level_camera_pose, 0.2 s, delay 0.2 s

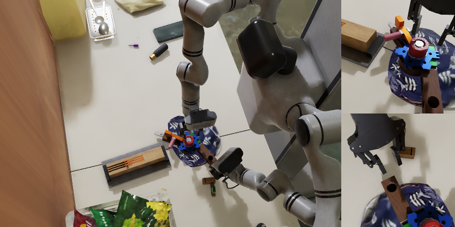R 74 1289 573, 5 98 -18, -97 0 -23, 45. L 161 1326 462, -38 79 47, 73 -5 68, 27. Camera 1385, 0 89 45, 100 0 0
R518822393505598482403500477045 L540831366462579547573495568027

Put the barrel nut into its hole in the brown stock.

R519821397509589455402500479044 L533827361477592532564490576025
